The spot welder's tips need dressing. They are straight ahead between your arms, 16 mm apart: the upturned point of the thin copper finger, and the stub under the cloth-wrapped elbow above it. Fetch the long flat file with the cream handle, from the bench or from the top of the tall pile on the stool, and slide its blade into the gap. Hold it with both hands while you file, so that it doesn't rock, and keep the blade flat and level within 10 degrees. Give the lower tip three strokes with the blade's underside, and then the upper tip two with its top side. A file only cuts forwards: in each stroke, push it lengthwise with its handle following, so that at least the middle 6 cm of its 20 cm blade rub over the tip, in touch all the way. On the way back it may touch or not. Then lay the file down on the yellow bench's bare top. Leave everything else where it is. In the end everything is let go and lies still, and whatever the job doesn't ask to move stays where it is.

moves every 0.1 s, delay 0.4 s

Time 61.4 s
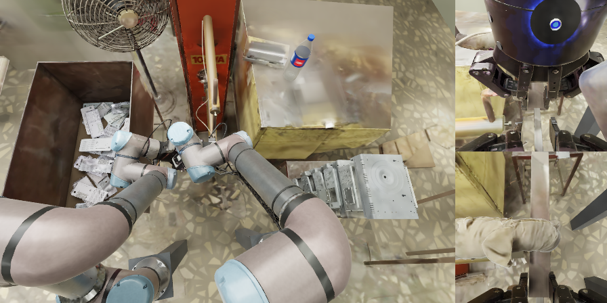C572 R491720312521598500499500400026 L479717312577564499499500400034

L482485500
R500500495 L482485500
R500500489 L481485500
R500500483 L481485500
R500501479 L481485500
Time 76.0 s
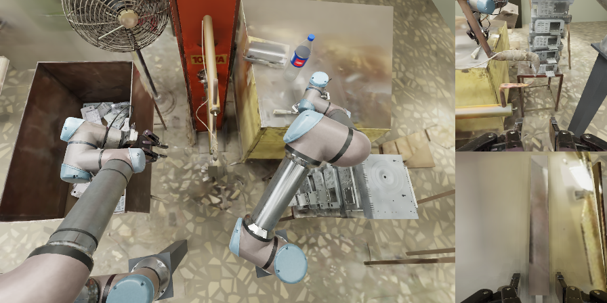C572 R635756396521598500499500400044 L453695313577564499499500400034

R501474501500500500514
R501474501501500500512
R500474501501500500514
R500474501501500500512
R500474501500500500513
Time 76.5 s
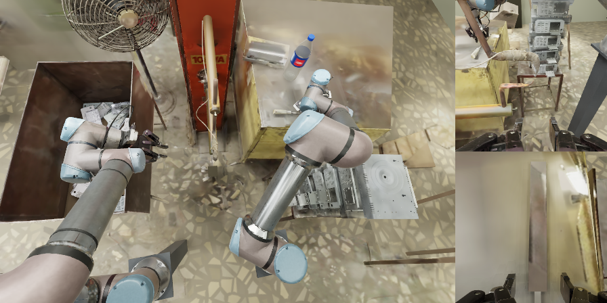C572 R635752396521598499499499400058 L453695313577564499499500400034

R500475500500500500512
R501475500500500500513
R501473501500500500512
R501479501501500500508
R501485501501500500506
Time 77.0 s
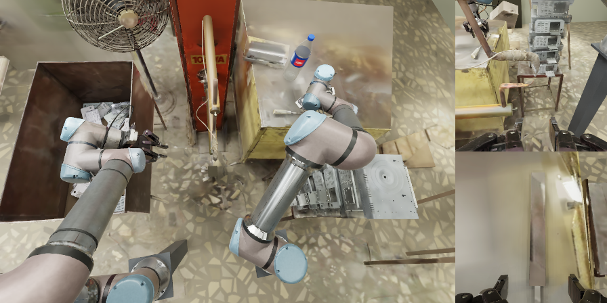C572 R635745396520598499499500400073 L453695313577564499499500400034

R501490501
R501494501
R501496500
R500498500
hold
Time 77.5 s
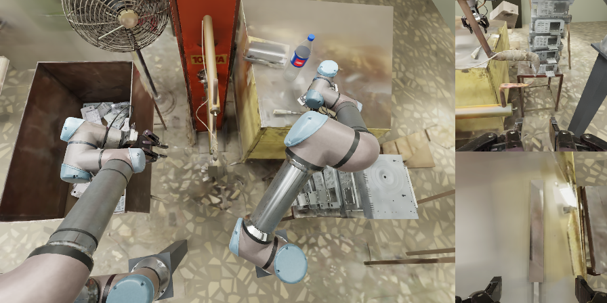C572 R635739396520598499499500400086 L453695313577564499499500400034

hold
hold
hold
hold
hold
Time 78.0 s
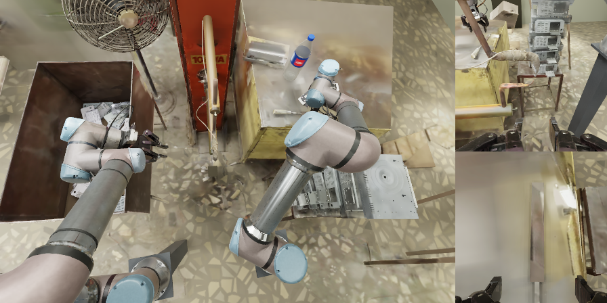C572 R635737396520598500499500400086 L453695313577564499499500400034

hold
hold
hold
hold
hold
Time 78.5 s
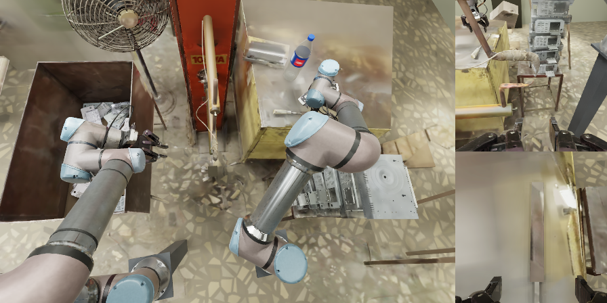C572 R635737396520598500499500400086 L453695313577564499499500400034

hold
hold
hold
hold
hold
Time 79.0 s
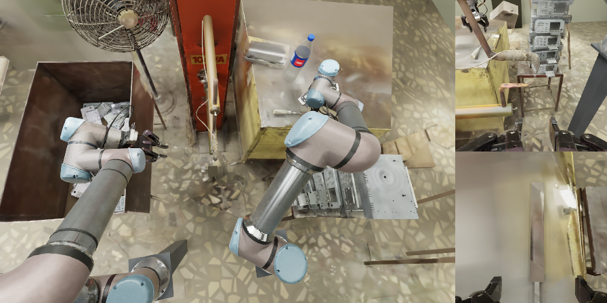C572 R635737396520598500499500400086 L453695313577564499499500400034

done
